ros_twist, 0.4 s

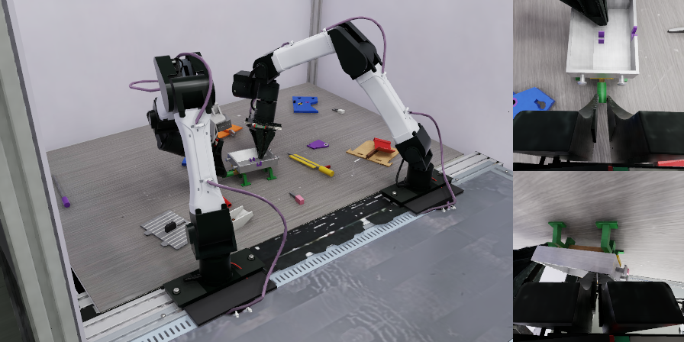R 311 -29 53, -23 36 -91, -45 -86 -23, 0. L 322 84 35, -15 -86 -49, -99 17 1, 13. Camera -726 720 745, 71 -50 -50, -58 -82 0

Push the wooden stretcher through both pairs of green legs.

right_twist: {linear: {x: 0.000, y: 0.000, z: 0.000}, angular: {x: 0.00, y: 0.00, z: 0.00}}
right_gripper: {position: 0.000}
left_twist: {linear: {x: -0.014, y: -0.024, z: 0.011}, angular: {x: -0.08, y: 0.04, z: -0.05}}
left_gripper: {position: 0.000}
